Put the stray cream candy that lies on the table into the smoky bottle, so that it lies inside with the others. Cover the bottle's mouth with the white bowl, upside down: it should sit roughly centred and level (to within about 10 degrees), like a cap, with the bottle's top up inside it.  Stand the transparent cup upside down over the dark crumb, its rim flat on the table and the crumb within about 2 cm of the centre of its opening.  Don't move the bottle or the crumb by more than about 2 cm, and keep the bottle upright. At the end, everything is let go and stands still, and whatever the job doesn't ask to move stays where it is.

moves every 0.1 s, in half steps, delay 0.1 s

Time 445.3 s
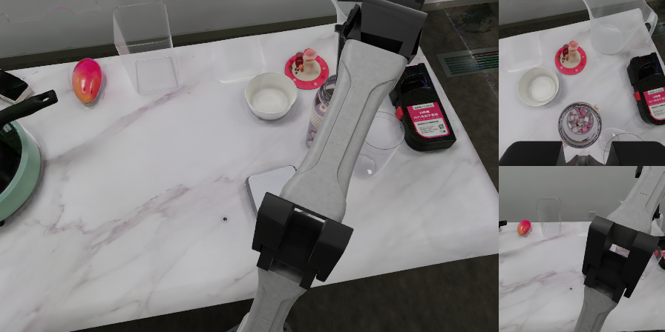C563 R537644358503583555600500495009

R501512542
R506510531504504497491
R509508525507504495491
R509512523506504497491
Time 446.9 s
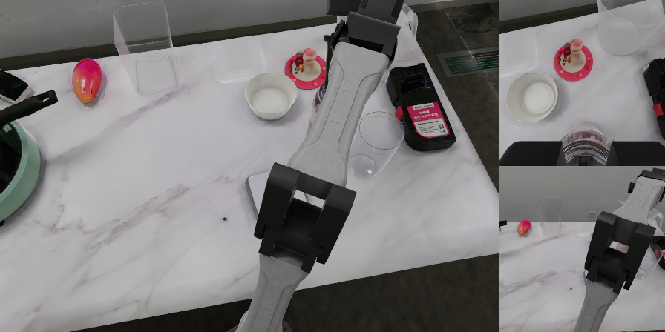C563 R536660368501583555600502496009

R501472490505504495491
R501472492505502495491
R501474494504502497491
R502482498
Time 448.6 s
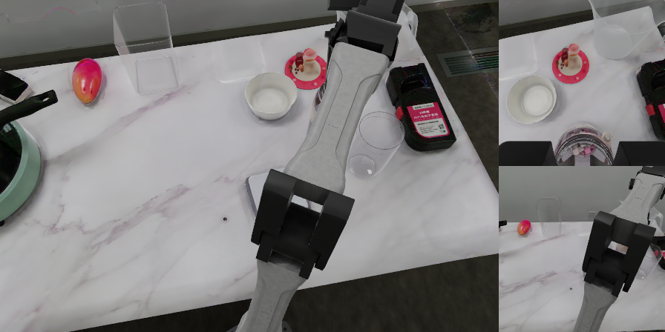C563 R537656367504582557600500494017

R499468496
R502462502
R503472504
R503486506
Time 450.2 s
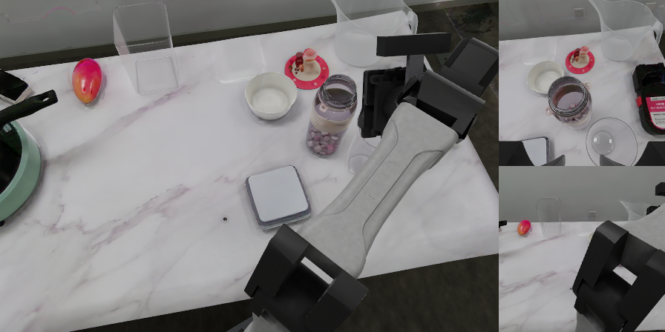C563 R548649342484568572599506516040

R505516474522478499500
R508516473520482501500
R509516475516486500500
R507514481514488500500
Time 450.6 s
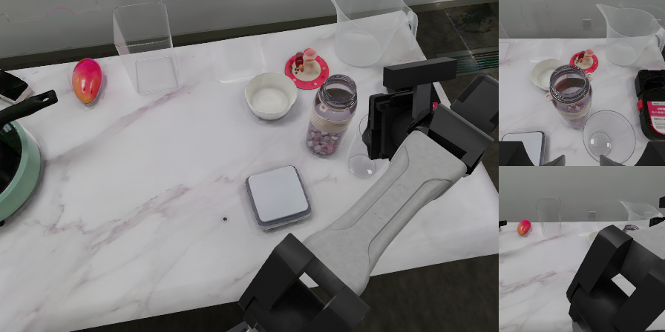C563 R549652338480562576597503523040

R506510485512490500500
R506508485512492500500
R508510483510492499500
R506512483510494501500
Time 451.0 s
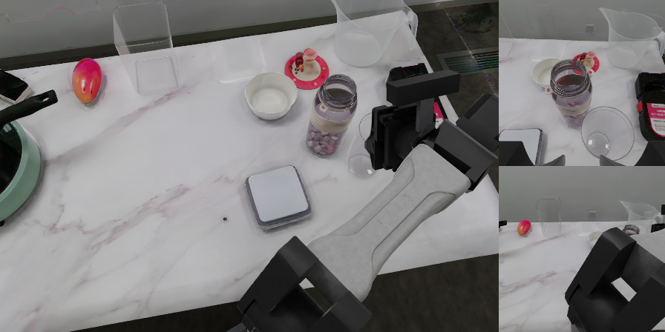C563 R550653337478559578596501526040

R506512485510494501500
R504508486508496501500
R503502490506496501500
R501500492506496501500
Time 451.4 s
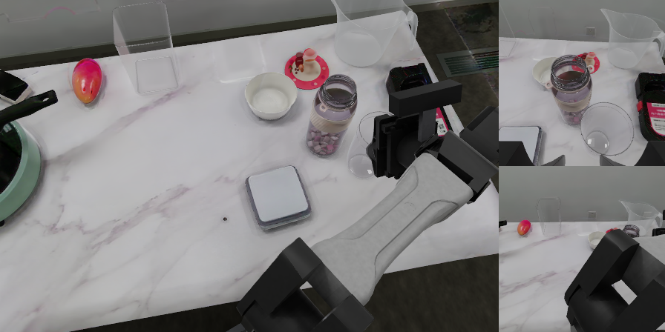C563 R551655336477557579596500528040

R503500492
R503500492
R503502492
R501502494
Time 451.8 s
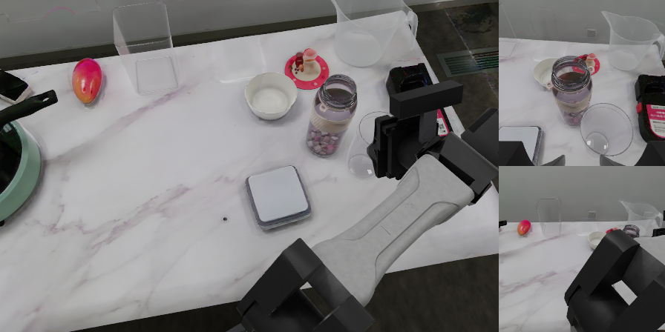C563 R552655335476556580596500528040

R498502498
hold
hold
hold
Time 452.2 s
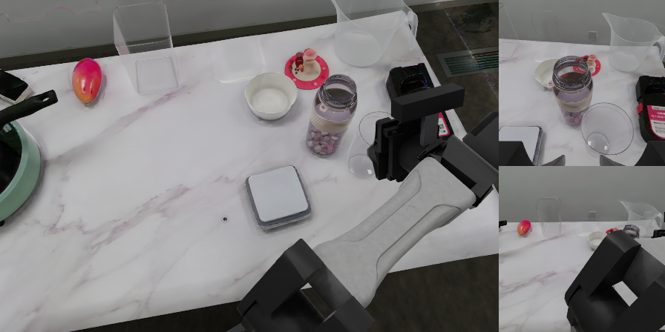C563 R551655335475555580596500529040

hold
R496502514500502500486
R490502529500500500486
R482512548
R472522557496502503500
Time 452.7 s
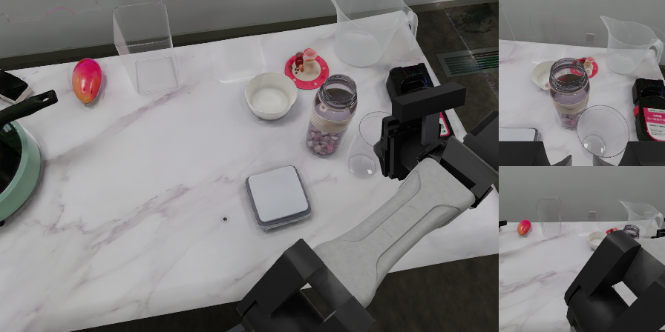C563 R552654338477553582595496529027

R474530547491502507500
R480544534489506511500
R492550529489506509500
R490556527489506509500
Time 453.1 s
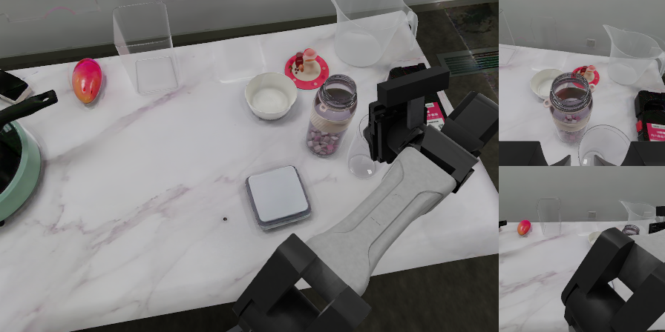C563 R549655344477551583595495530026

R491556525487504508500
R491554521487504508500
R494552517487504508500
R496552516489504509500
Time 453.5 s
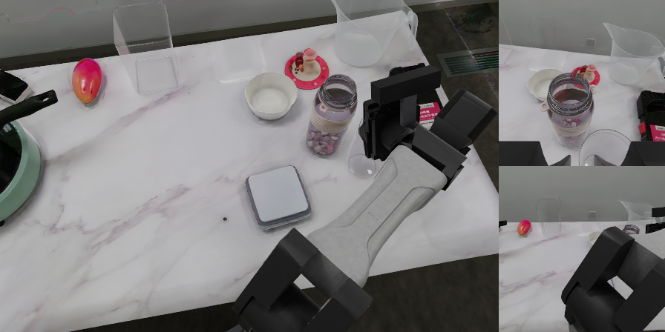C563 R548657347477552583595495530026

R496554518489504509500
R494556517489502509500
R492554515487502508500
R492548513489502507500
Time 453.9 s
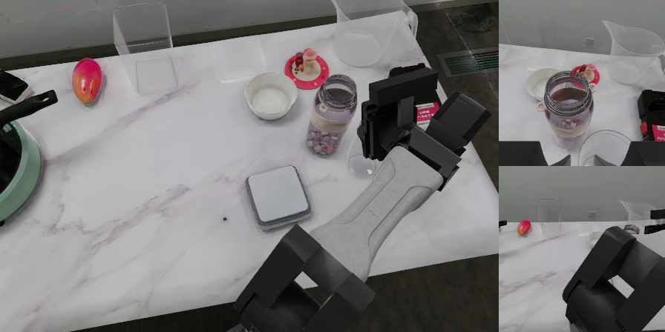C563 R548660348477552582595496529026

R494542511489502507500
R495538509489502507500
R495536509489502507500
R495536509489502507500
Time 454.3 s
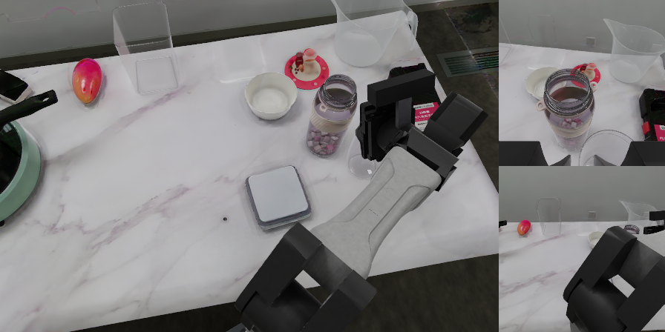C563 R548661348477552583595496529026

R495536509489502507500
R497530508491502505500
R499516504496502501500
R502504502
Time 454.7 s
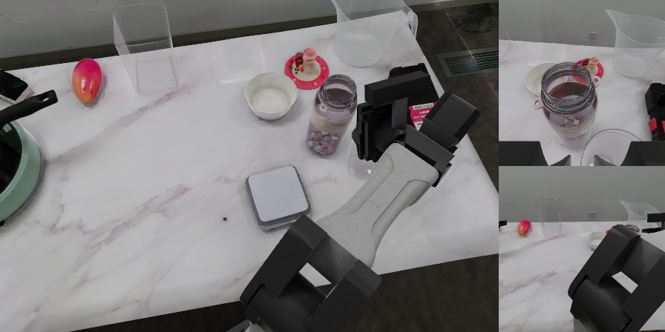C563 R547665349476555580596500529026

hold
R500500502500500500473
R500500502500500500473
R500500502500500500489
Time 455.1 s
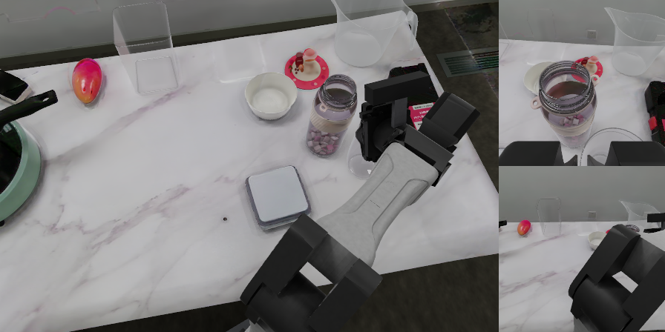C563 R547665349476555580596500528002

hold
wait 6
R500480498
R499458496498502502497
R490434483487512506497
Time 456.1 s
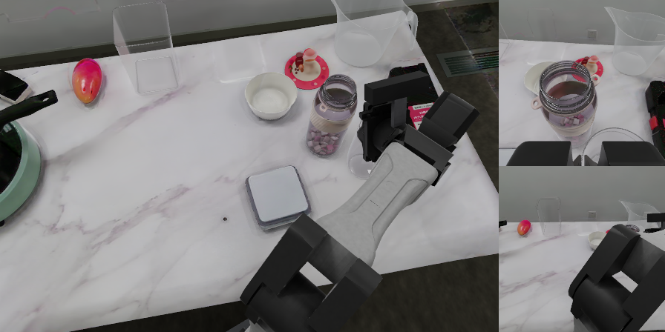C563 R546665348475556579596503528002

R489414476479522505497
R475402473473530509497
R466398467468536510497
R443406470464540515497
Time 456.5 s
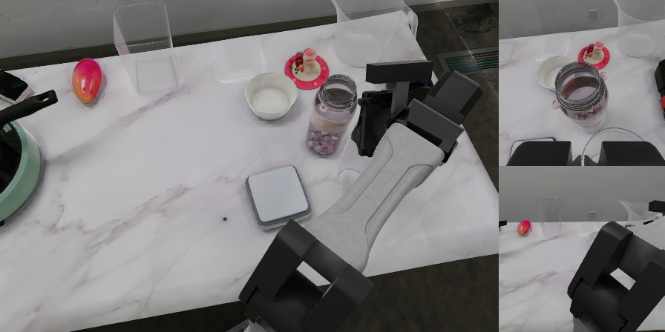C563 R539656342476570568597518516002

R427416474463540519497
R407440486460538527497
R394464492455536533497
R385494501451534536497
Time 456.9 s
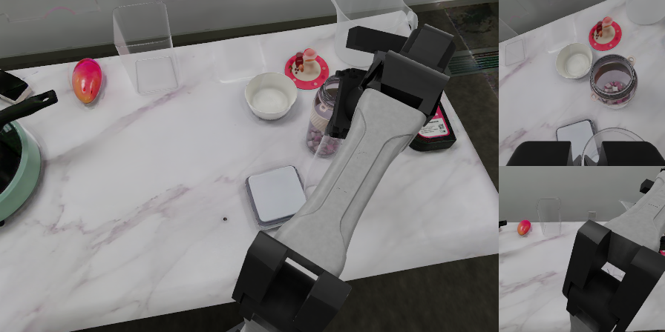C563 R522646338474582551594533495002

R376510506449530538497
R372524510451528536497
R369530513451524534497
R367538511451522532497
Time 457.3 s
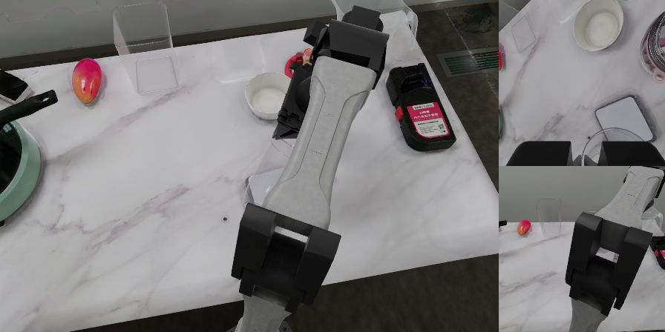C563 R500652340462588528586545476002

R364548511450520532497
R362556510448520532497
R360562510448518532497
R362570510448518532497
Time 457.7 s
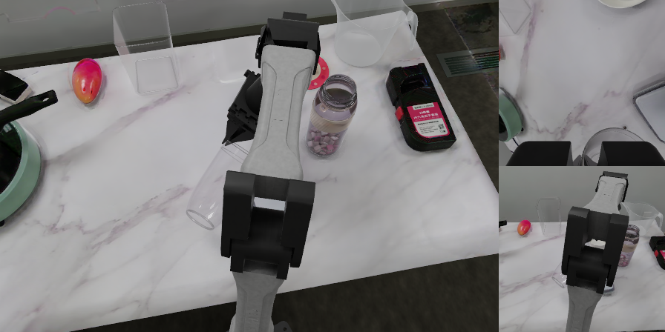C563 R478663342453588506579545459002

R365570511448518530497
R378576508450518528497
R390580510456516525498
R427568505469514518498
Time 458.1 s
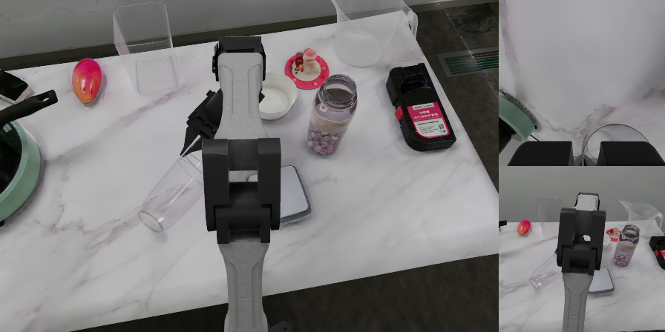C563 R458679344444582487572541445002

R460560501480512514498
R484536498489510509498
R494522497493506507498
R499508496493504505498
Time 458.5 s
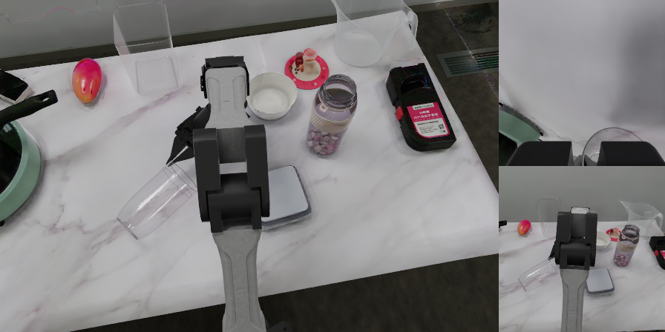C563 R453688345440578484568540439002

R499502496495502505498
R501502496
R501502496
R501502496
R501502496
R500502498
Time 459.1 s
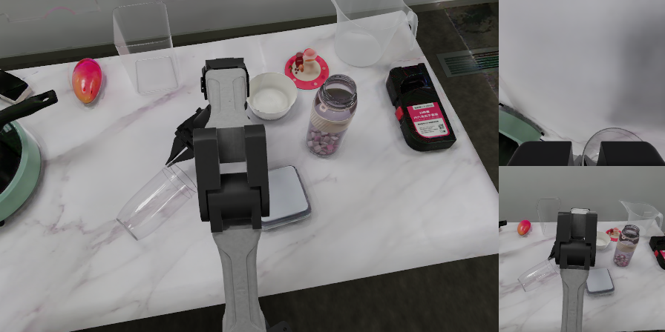C563 R453688344439577484568540438002

R502504498
R502504498
R502504498
R502504498
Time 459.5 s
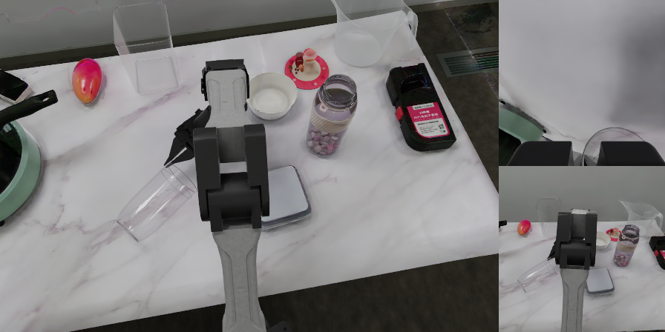C563 R452688344437576483567541437002

R504504501
R504504499
R502504500
R502504500
R502504498
R502504500
R502504498
R502502500
R502502500
R502504500
R502504500
hold
R502502500500500498514
R502502500500500498514
R500500500500500498512
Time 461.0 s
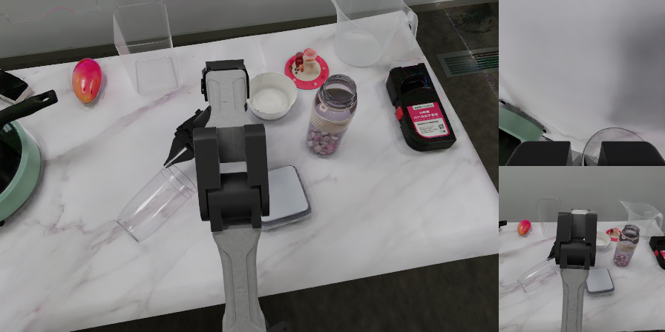C563 R453690344439577482568538437018

R498488502
R495480505505500505500
R495480505505500505500
R495480505505500505500
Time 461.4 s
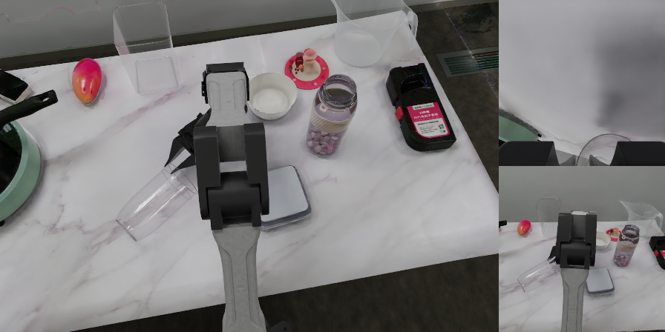C563 R453691343440578481568537437016

R505472511505500505500
R516462516505502505500
R525456523507500505500
R534458531507502505500
R533460522506502497500
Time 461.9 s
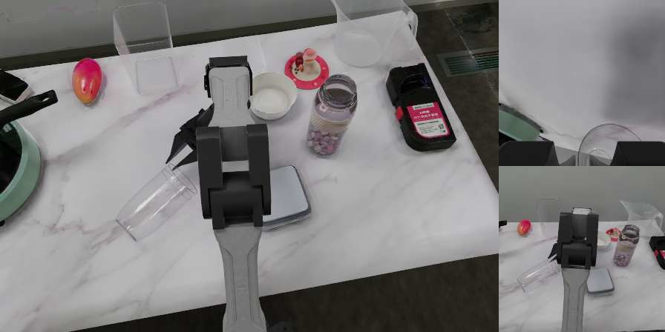C563 R456685345439577482568538437016

R529466510502502488500
R519470492499502478540
R516468486500502468540
R511460477503506460540
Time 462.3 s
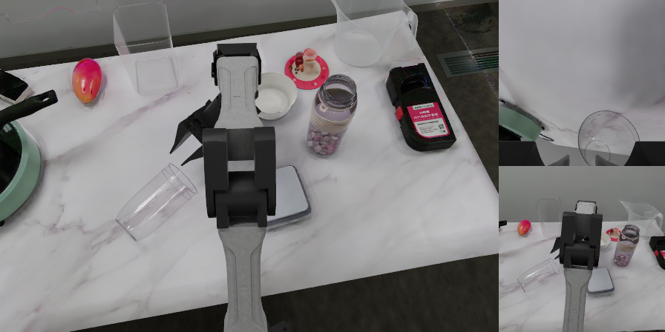C563 R460682344444580479570531435052

R504446470506508454522
R489440458509510449508
R481450447505512446500
R473468440507516442500
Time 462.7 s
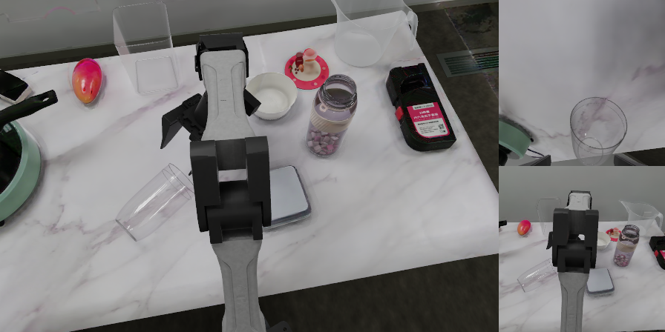C563 R458674338463592483574518435073

R471480440512520439500
R466486439518520440500
R461488446526522441500
R460494450533520446500
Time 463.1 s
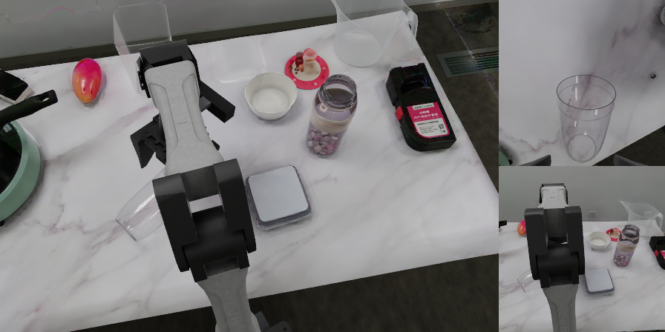C563 R450672326490599489575500434073

R460498454539520449500
R463500459542518455500
R467500461544516459500
R470504466545514461500
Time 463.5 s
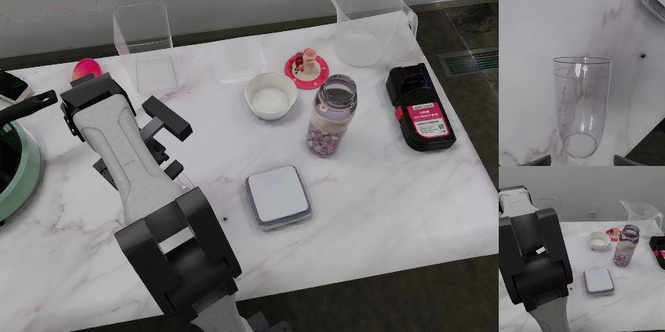C563 R440674316514599505574493433073

R470506468549512466500
R471510472550508470500
R475512475550506472500
R482510484545506478500
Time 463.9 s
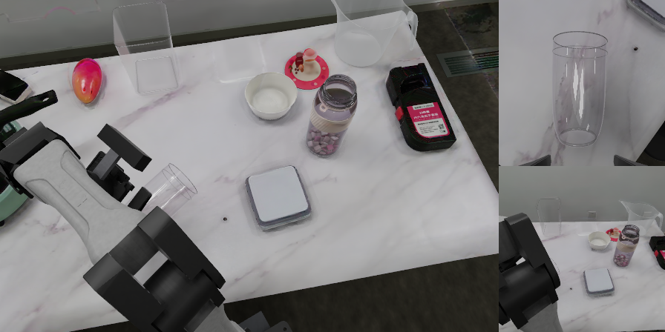C563 R434678308532591525575492434073

R487508492541506483500
R496504503530508490500
R501502508519508494500
R503502508513506496500
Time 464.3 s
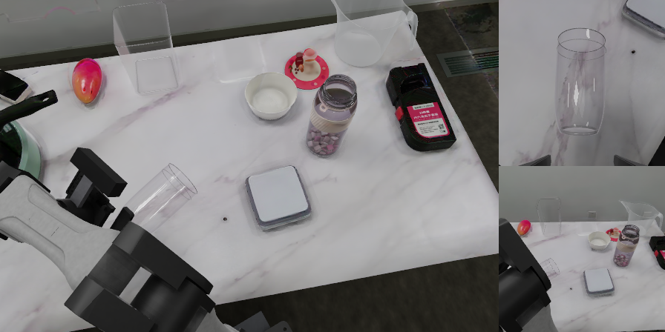C563 R432679306537585538574498432073

R503504504506504497500
R502506502504502497500
R502506500
R500506498
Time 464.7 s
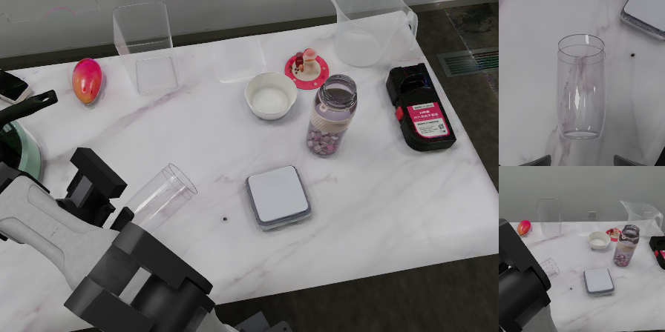C563 R432679307539583539573499431073

R500506498
R500504498
hold
hold
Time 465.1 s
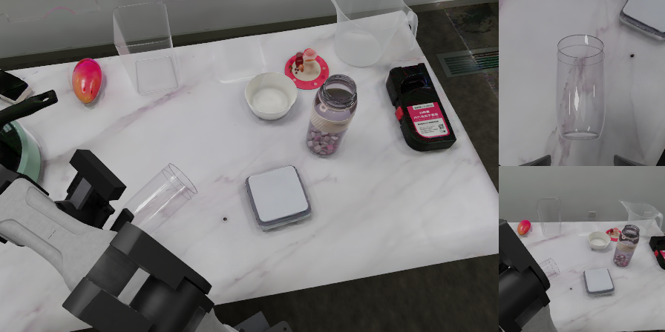C563 R432679307539583540572499431073

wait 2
R501514504
R503526508
R510540513500498500500
R516542516
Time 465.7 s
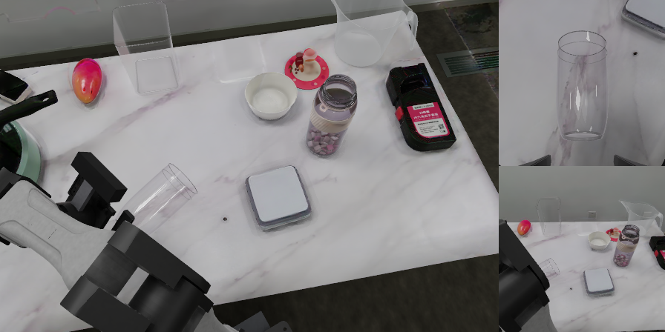C563 R431683308538583541573501431073

R518534514
R520526517
R520522519
R520520517
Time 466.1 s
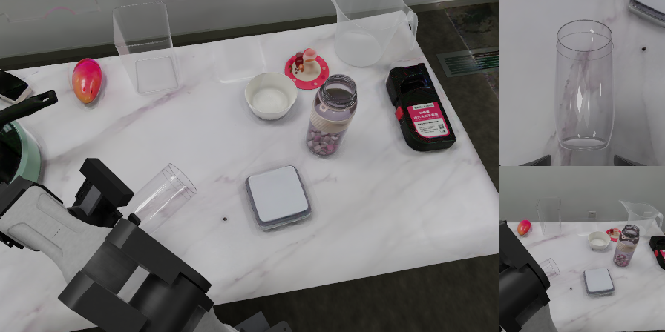C563 R432689309537583541573501432073

R518518514
R514514514
R514512514
R516514514
